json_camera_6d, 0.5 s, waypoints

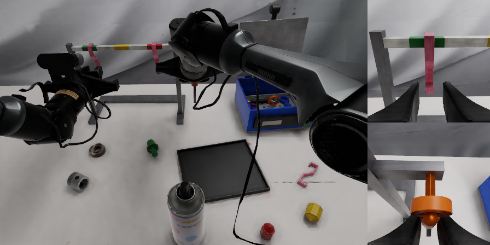R 27 -114 599, 6 9 99, 100 0 -6, 16. L -225 -126 602, 5 -62 79, 100 -1 -6, 25. Camera 480, -5 -73 -68
{"right": {"position": [0.027, -0.114, 0.599], "rotation": [0.003, -0.996, 0.088, 0.998, -0.003, -0.062], "gripper": 0.016}, "left": {"position": [-0.225, -0.126, 0.602], "rotation": [-0.043, -0.787, -0.616, 0.998, -0.006, -0.062], "gripper": 0.025}}

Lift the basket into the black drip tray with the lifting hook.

{"right": {"position": [0.027, -0.110, 0.595], "rotation": [0.012, -0.997, 0.082, 0.998, 0.007, -0.063], "gripper": 0.005}, "left": {"position": [-0.225, -0.126, 0.602], "rotation": [-0.050, -0.787, -0.615, 0.998, -0.012, -0.065], "gripper": 0.026}}
